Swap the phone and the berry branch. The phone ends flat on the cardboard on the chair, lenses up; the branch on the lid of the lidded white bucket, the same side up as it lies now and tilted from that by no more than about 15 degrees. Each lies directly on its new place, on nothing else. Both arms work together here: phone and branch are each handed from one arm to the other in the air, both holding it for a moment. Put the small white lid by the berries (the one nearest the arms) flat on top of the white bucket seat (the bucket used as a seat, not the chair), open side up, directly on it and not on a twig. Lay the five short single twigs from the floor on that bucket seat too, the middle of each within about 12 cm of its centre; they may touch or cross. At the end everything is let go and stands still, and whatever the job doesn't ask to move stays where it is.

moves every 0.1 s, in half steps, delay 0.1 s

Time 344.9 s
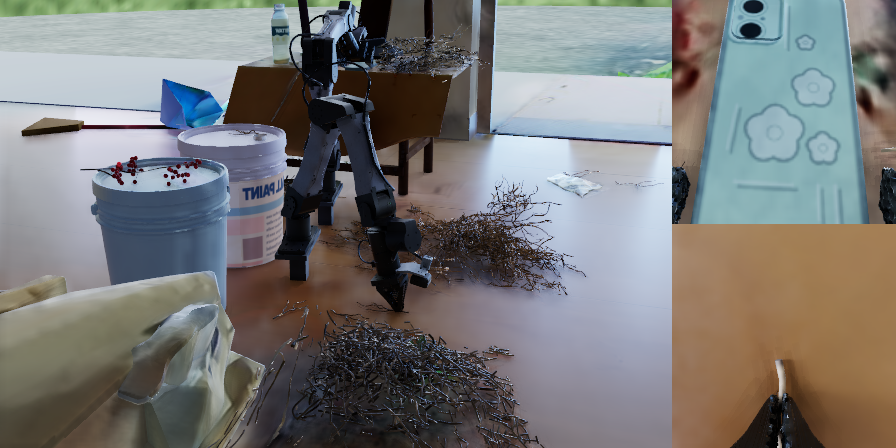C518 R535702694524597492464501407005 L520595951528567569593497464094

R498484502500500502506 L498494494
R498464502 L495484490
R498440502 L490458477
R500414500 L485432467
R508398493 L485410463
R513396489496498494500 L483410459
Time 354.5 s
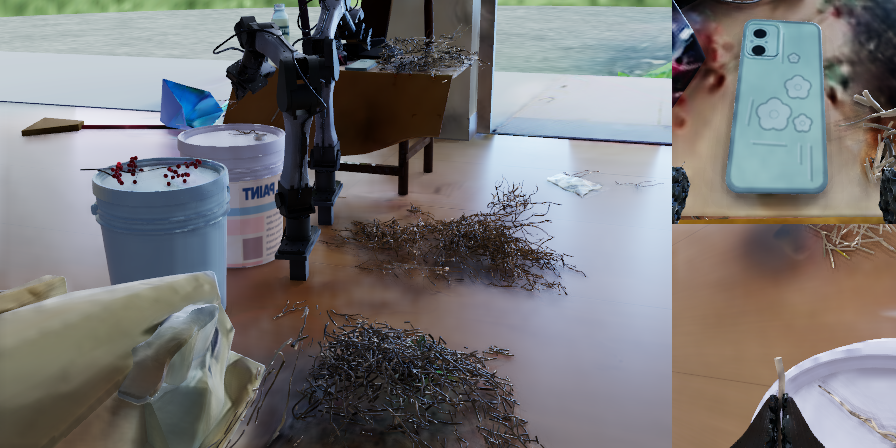C518 R427600829471579554579552467005 L517580943528568567593497464094

R476562474466490448500
R486564469466490446500
R495566466470490446500
R504564470474492448500
R510560473478494454500
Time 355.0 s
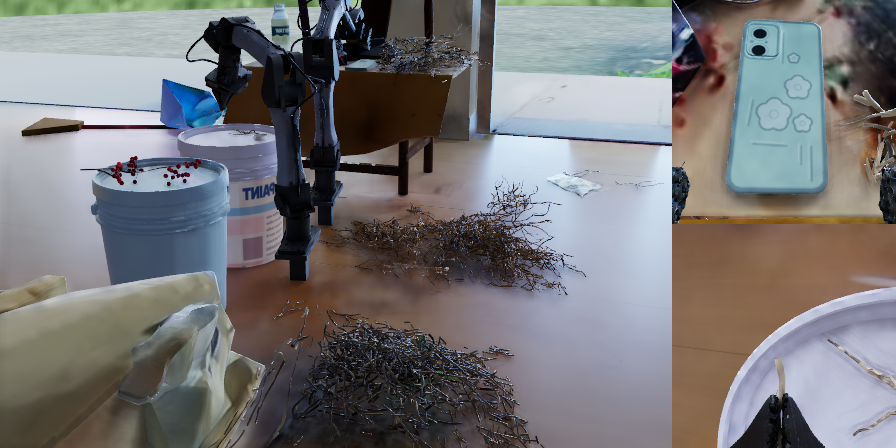C518 R420607824484592537591528469005 L517580943528568567593497464094

R515544487485496463500
R516540495490498469500
R516538501494498472500
R512540501496498474500
R508542501494498474500
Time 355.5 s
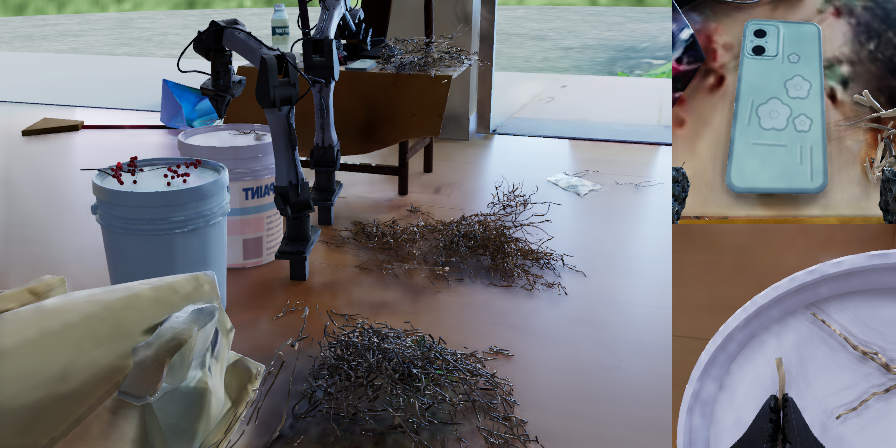C518 R419610821492595531594518471005 L517580943528568567593497464094

R510546503494498474500
R512550505494500476500
R513554507494500476500
R513548507496500478524
R511538509499500482524
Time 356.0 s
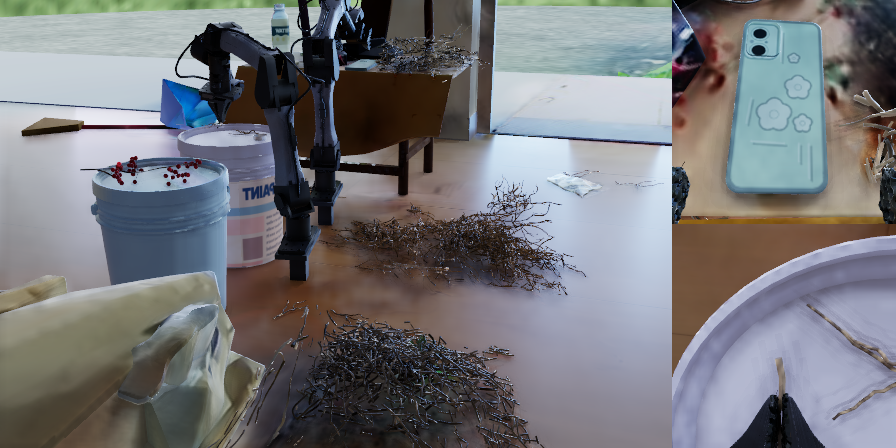C518 R420614819496596528595513471020 L517580943528568567593497464094

R509530511501500484515
R507526512501500484500
R507526513501500484500
R507526513501500484500
R505526512501500486500
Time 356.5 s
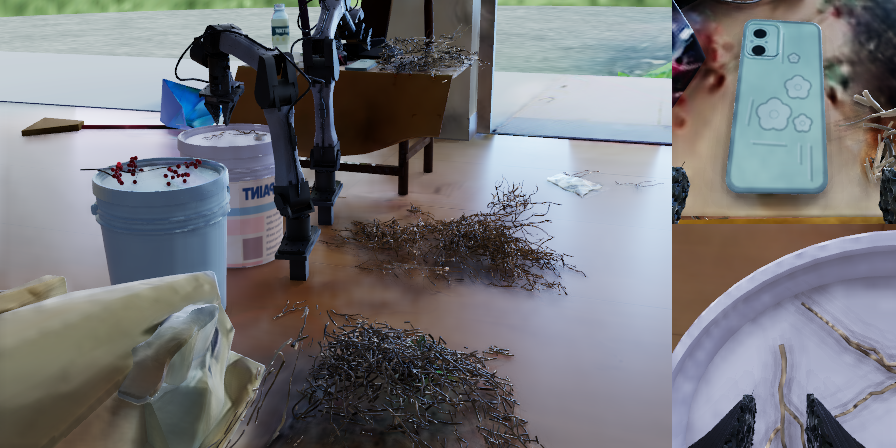C518 R420615819498596528595510471028 L517580943528568567593497464094

R503522510499500490500
R500512506
R500502506
hold
hold
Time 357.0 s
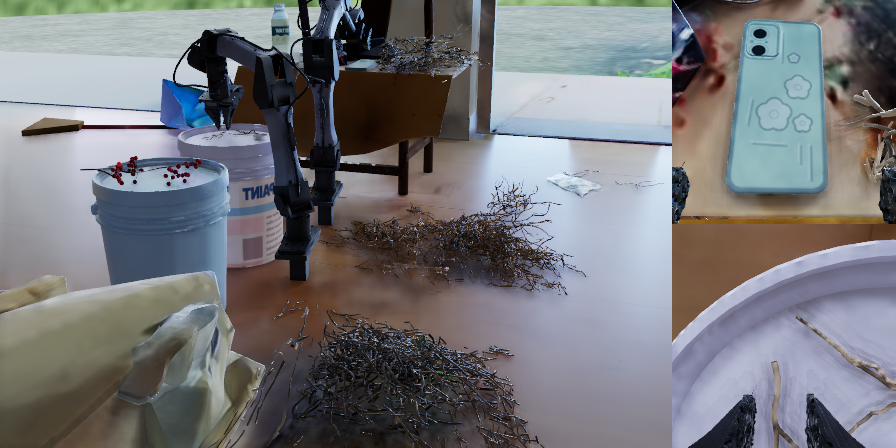C518 R421617821503596528596506471028 L517580943528568567593497464094

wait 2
R500482504502500504500
R501466508507502508500
R517444519515506519500
R534428527524512528500
R555428532533516536500
R560426529539516543500
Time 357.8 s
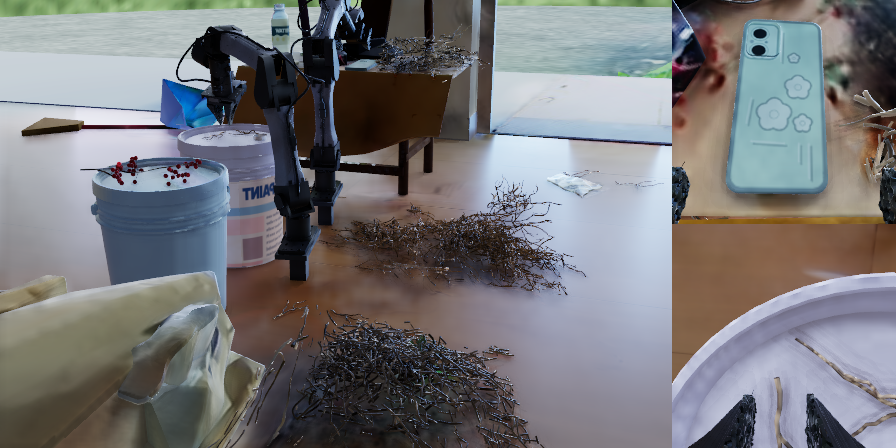C518 R425613825499593536593514467028 L517580943528568567593497464094

R562434523544514545500
R558442528548514544500
R560456525545512543500
R562460523547512539500
R548458520543508533500
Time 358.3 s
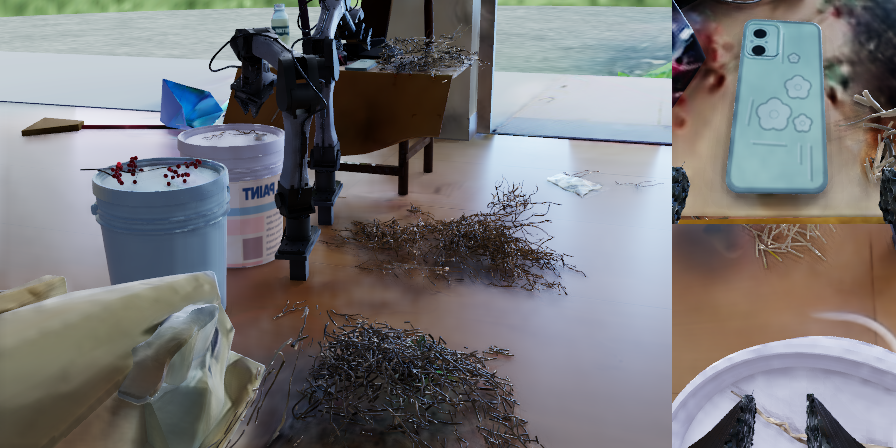C518 R444609826489583555583538459028 L517580943528568567593497464094

R545462511538506527500
R548466504532506524500
R562478493528508522500
R542472495523502518500
R537476483515500515500
